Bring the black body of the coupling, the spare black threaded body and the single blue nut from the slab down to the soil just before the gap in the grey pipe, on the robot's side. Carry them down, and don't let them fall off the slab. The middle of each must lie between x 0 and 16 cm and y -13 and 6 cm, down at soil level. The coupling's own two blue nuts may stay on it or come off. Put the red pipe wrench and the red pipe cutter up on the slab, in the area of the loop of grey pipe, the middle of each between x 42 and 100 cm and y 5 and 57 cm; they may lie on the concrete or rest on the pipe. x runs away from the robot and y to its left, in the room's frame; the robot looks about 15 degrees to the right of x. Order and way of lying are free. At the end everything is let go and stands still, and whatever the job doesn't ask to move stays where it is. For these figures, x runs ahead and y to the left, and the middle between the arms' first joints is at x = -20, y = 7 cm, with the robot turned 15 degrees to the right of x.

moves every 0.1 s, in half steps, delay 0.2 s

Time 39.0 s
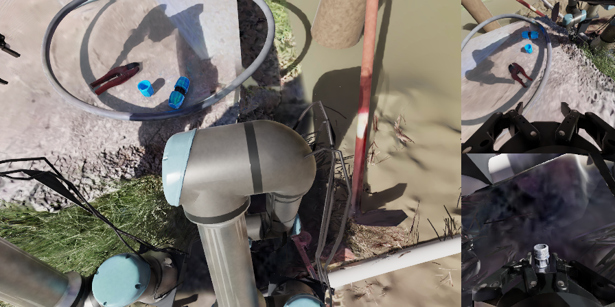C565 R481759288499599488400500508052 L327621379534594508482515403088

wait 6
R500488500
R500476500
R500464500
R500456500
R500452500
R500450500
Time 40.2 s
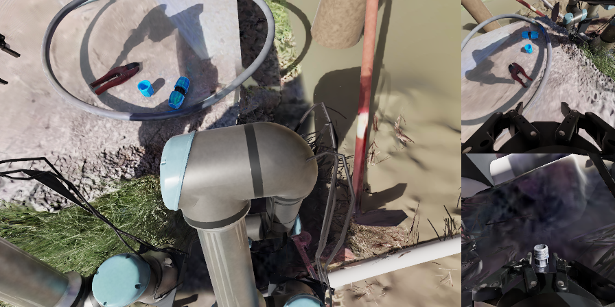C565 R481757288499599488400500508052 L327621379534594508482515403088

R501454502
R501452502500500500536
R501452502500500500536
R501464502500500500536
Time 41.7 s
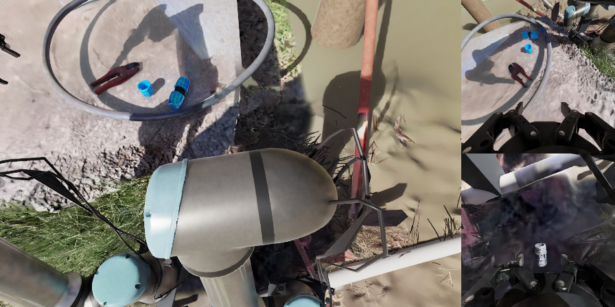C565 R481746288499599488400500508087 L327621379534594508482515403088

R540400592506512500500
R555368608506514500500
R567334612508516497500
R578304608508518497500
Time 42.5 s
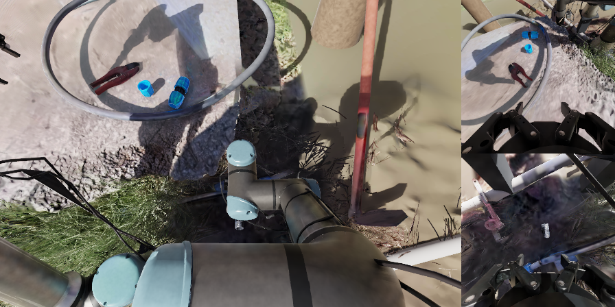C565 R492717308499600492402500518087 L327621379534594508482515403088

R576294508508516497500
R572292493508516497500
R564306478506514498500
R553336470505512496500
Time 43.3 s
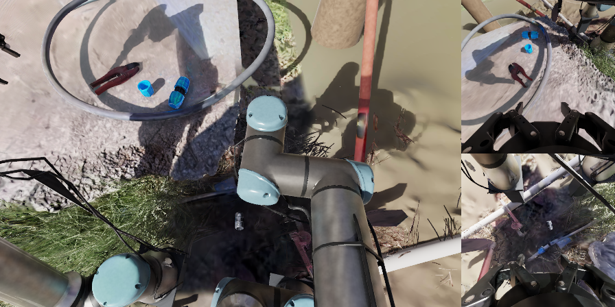C565 R507674309500600497404501529087 L327621379534594508482515403088

R504488499
R503494501
R503496501
hold
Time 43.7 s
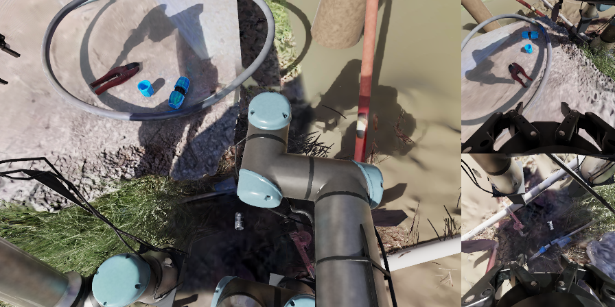C565 R508670308501600498405502530087 L327621379534594508482515403088

hold
R499494509
R493484526
R484468555
R471452588502500499500
R453436622
R432424655506500498500
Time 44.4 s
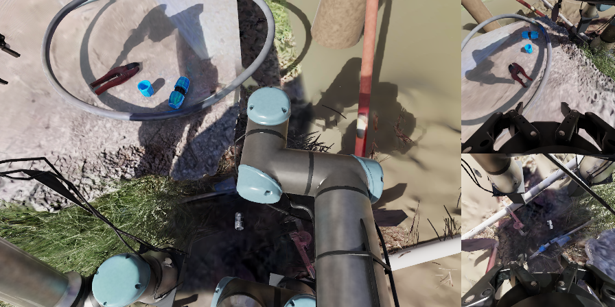C565 R508668311501600498405502530087 L327621379534594508482515403088

R407418681506500498500
R380418702508500497500
R354422712508500497500
R379444664
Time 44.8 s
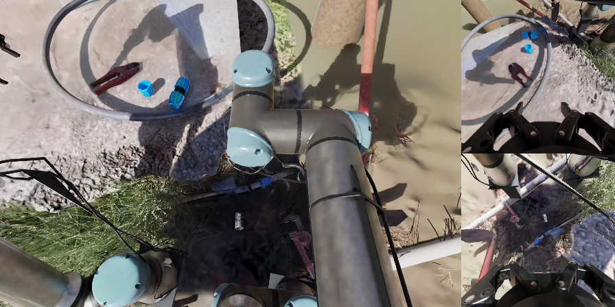C565 R499658331502600500405502530087 L327621379534594508482515403088

R360454663
R341464659506500498500
R315472662506500500500
R294480659508500499500
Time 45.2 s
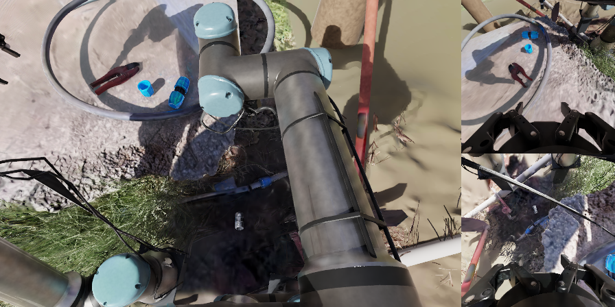C565 R485651350503600503405502530087 L327621379534594508482515403088

R335490619
R333498602
R338506586504500500500
R340510576
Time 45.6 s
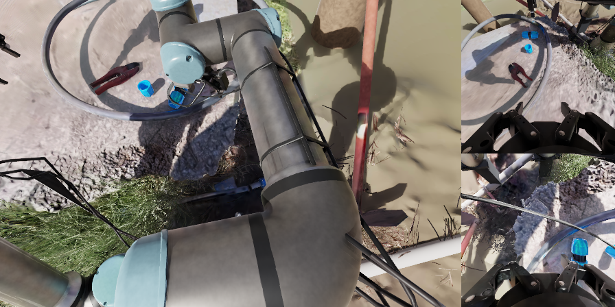C565 R464648369503600506405501530087 L327621379534594508482515403088

R355512562504500500500
R387512546
R423510528
R455508517
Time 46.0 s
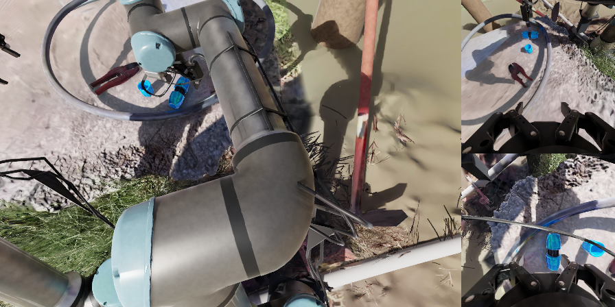C565 R445649378503600507405501531087 L327621379534594508482515403088

R475506507
R487504505
R494504502
hold
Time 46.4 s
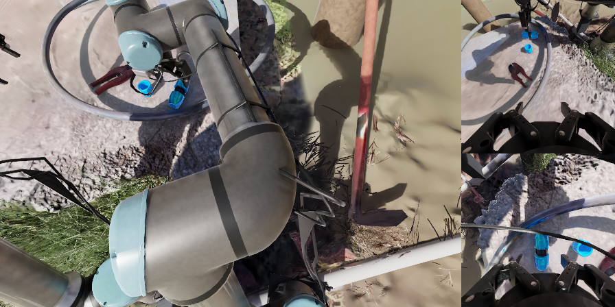C565 R438649381503600508405500531087 L327621379534594508482515403088

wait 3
R502512499
R502520499
R503528501
R503532501
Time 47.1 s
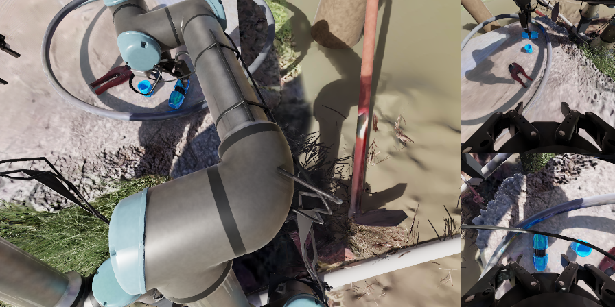C565 R437650381503600508405500531087 L327621379534594508482515403088

R503532501
R503532501
R503528503
R503526503
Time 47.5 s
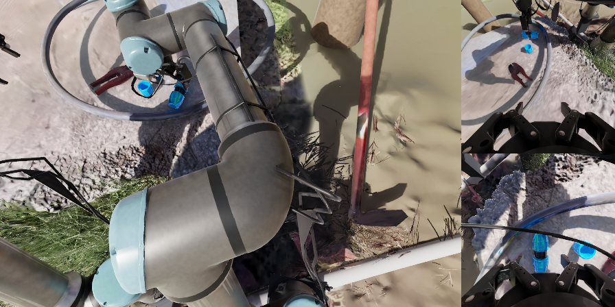C565 R437653381503600508405500530087 L327621379534594508482515403088

R503524503
R503522501
R503520501
R503518501
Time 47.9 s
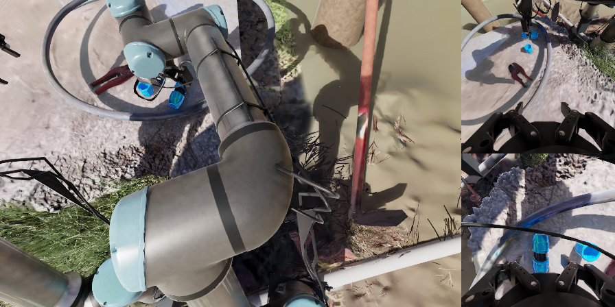C565 R438656381503600508405500530087 L327621379534594508482515403088

R503518501
R503516501
R503514501
R503514501
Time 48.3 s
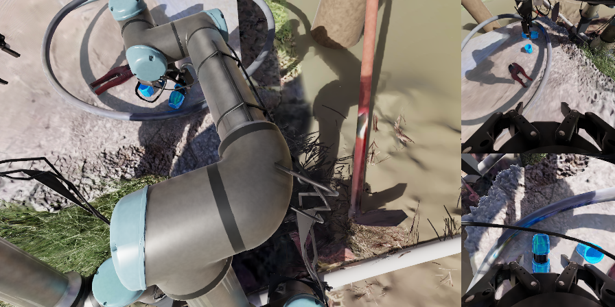C565 R438658381503600508405500530087 L327621379534594508482515403088

R503512501
R503512501
R503512501
R503510501
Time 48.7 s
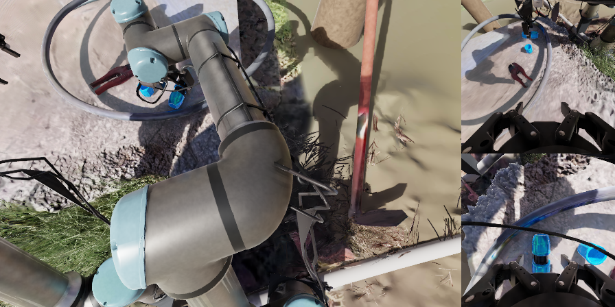C565 R438660382503600508405500530087 L327621379534594508482515403088

R503510501
R503510501
R503510501
R503510501
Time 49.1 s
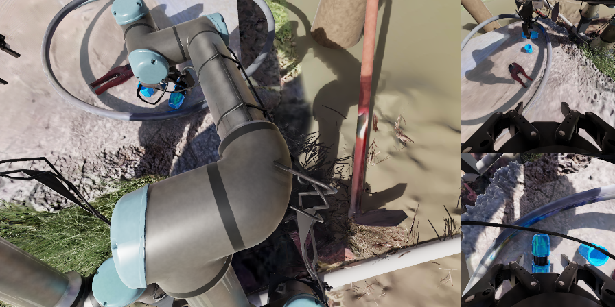C565 R438661382503600508405500530087 L327621379534594508482515403088

R503510501
R503510501
R503510501
R503508501
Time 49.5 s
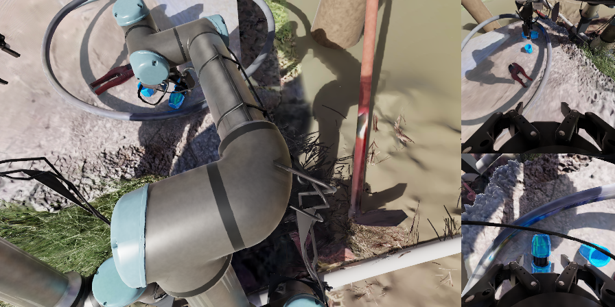C565 R438662382503600508405500530087 L327621379534594508482515403088

R503506501
R503504501
hold
hold
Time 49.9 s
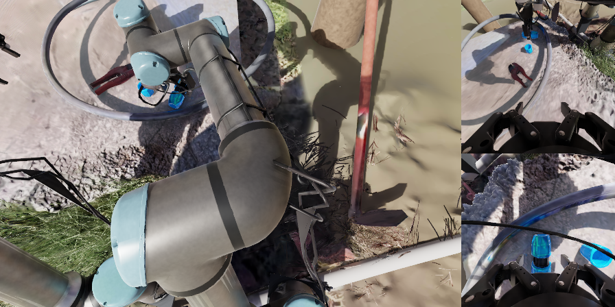C565 R438662382503600508405500530087 L327621379534594508482515403088

hold
R500500500500500500460
R500500500500500500460
R499500498500500500460
hold
R499500498500500500460
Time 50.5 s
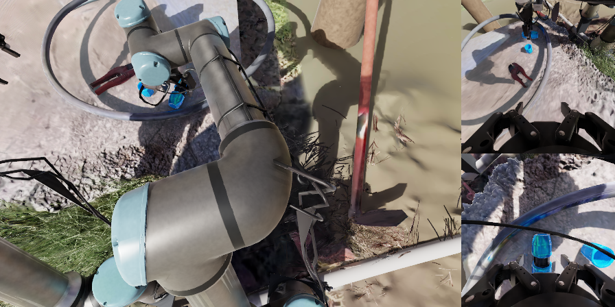C565 R438663382503600508405500531080 L327621379534594508482515403088

R500498500500500500460
R500498500500500500460
R500498500500500500460
R500498500500500500460
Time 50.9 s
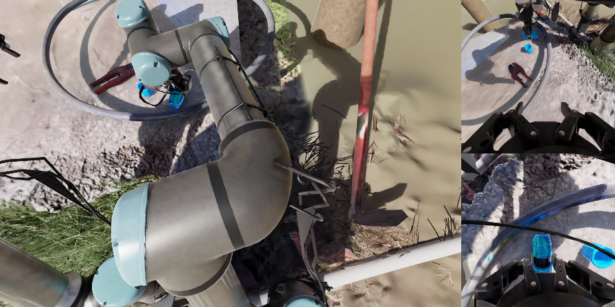C565 R438663382503600508405500531044 L327621379534594508482515403088

R500498500500500500460
R499462503500500500460
R499394503
R498360501
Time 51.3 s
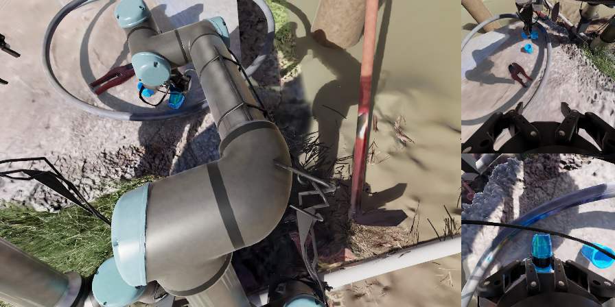C565 R438663382503600508405500531040 L327621379534594508482515403088

R500374500
R499406498
R499444498
R499470498
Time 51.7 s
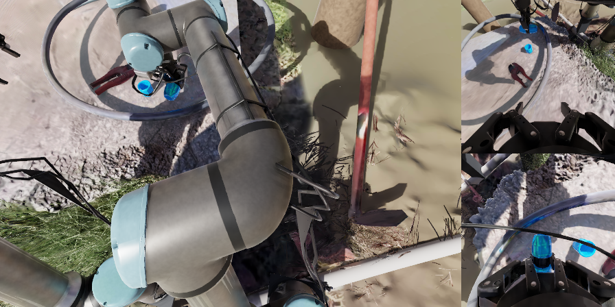C565 R438651382503600508405501531040 L327621379534594508482515403088

R499484498
hold
R500504500
R500508500
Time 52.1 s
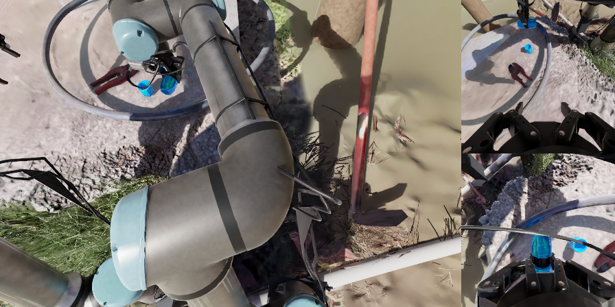C565 R438644382503600508405501531040 L327621379534594508482515403088

R498512501
R498512501
R500512500
R500510500
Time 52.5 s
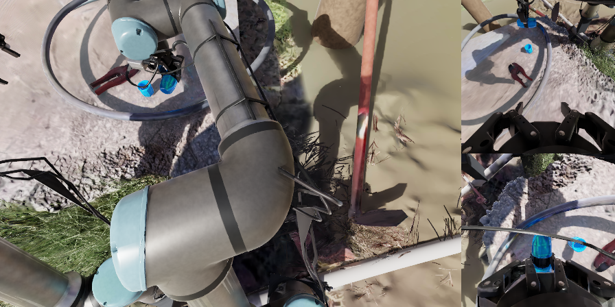C565 R438644382503600508405500531040 L327621379534594508482515403088

R500508500
R500508500
R500506500
R508506497
R528504490
R559504476497500499490
R600504459495500498490
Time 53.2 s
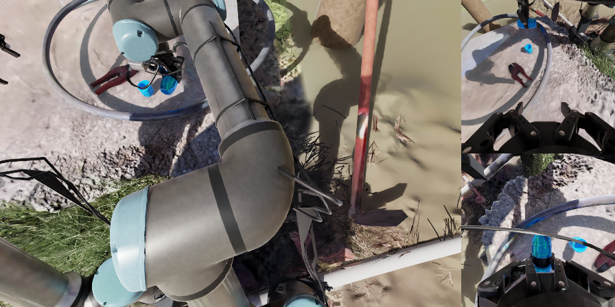C565 R438645382503600508405500530040 L327621379534594508482515403088

R637508437492500496490
R668512412490500497490
R693520386488500496490
R706530360488500496490
